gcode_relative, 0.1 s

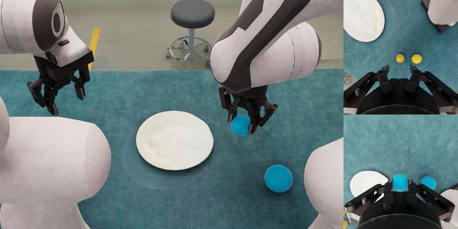R 297 -114 97, -5 0 -100, -58 -81 3, 41. L 309 298 140, -4 0 -100, -76 65 3, 64. Camera -253 34 705, 68 2 -73, 4 -100 0

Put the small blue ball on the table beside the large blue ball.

T1 G91 G1 X-1.6 Y-13.6 Z-4.7 A-0.2 B0.5 C-0.1 S0.8
T2 G91 G1 X0.0 Y0.0 Z0.0 A0.0 B0.0 C0.0 S64.6
